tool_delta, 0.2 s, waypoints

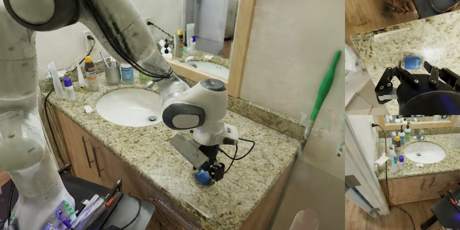R 104 636 573, 0 100 -1, -57 0 82, 79. Camera 650, 0 56 83, 100 0 0

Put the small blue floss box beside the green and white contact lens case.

R502500500500499500501
